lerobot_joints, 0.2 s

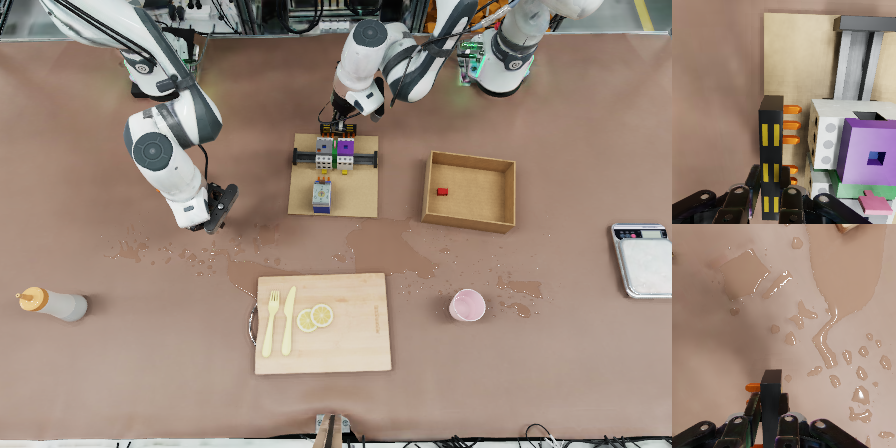R joints 25 17 -1 -128 1 146 -40, 492 -302 87, -2 0 -100, 90 -43 -1, 16. L joints -47 19 -20 -137 0 167 -152, 211 14 73, -2 -23 -97, 100 -3 -1, 17. Camera 860 27 1056, -34 -1 -94, 0 100 -1
{"right_j1.pos": 25.1, "right_j2.pos": 17.3, "right_j3.pos": -1.2, "right_j4.pos": -128.3, "right_j5.pos": 1.1, "right_j6.pos": 145.5, "right_j7.pos": -40.3, "right_grip.pos": 19, "left_j1.pos": -46.8, "left_j2.pos": 18.9, "left_j3.pos": -19.6, "left_j4.pos": -136.9, "left_j5.pos": 0.1, "left_j6.pos": 166.9, "left_j7.pos": -152.3, "left_grip.pos": 19}

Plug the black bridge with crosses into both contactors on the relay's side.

{"right_j1.pos": 25.1, "right_j2.pos": 17.4, "right_j3.pos": -1.2, "right_j4.pos": -128.2, "right_j5.pos": 1.1, "right_j6.pos": 145.5, "right_j7.pos": -40.3, "right_grip.pos": 0, "left_j1.pos": -46.5, "left_j2.pos": 18.5, "left_j3.pos": -20.1, "left_j4.pos": -137.4, "left_j5.pos": -1.0, "left_j6.pos": 168.5, "left_j7.pos": -150.8, "left_grip.pos": 0}
